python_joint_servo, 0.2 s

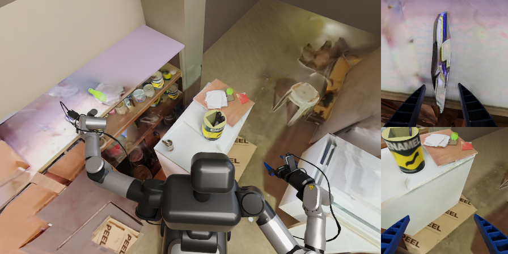R joints 62 -47 -69 -129 57 -58 43, 233 -418 220, 74 30 -60, 38 -93 0, 102. L joints -48 87 -36 -56 55 65 35, 433 745 193, 30 63 -72, 91 -42 0, 51. Camera -125 40 1245, 48 2 -88, 3 -100 0
right.servo_j([1.082, -0.821, -1.201, -2.260, 0.996, -1.017, 0.744])
right.gripper.move(0.102)
left.servo_j([-0.844, 1.516, -0.626, -0.970, 0.959, 1.130, 0.617])
left.gripper.move(0.051)

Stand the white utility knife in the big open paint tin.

left.servo_j([-0.833, 1.512, -0.628, -0.969, 0.958, 1.123, 0.610])
left.gripper.move(0.052)
